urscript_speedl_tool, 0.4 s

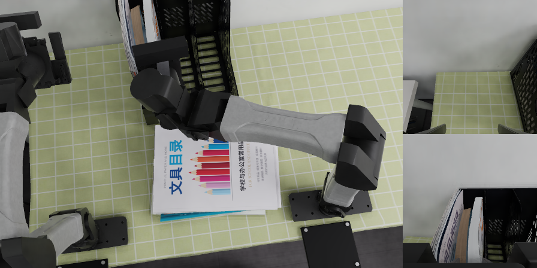R -99 717 395, -28 25 93, 96 8 27, 32. L -330 737 380, -11 68 73, 99 2 14, 74. Camera 978, 0 95 31, 100 0 0

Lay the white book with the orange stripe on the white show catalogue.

speedl(in_tool([-0.001, 0.002, 0.033, 0.00, 0.01, 0.02]), a=5) # right
rq_move(147) # right
speedl(in_tool([0.000, 0.000, 0.000, 0.00, 0.00, 0.00]), a=5) # left
rq_move(0) # left
